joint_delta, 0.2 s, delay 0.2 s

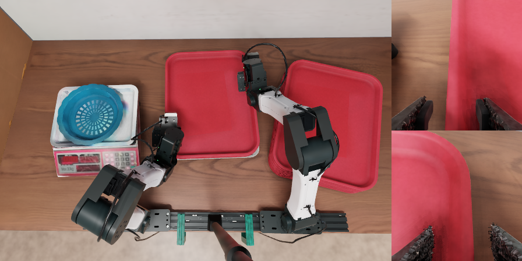R joints 16 124 78 4 16 1, 546 -144 62, 75 -8 -66, 5 -98 17, 43. L joints -28 90 20 32 -30 -10, 336 174 62, 83 13 -54, 4 -98 -18, 35. Camera 32 45 916, 31 2 -95, 1 -100 -2

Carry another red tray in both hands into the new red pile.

R501501499500505500495 L501500500500502501497
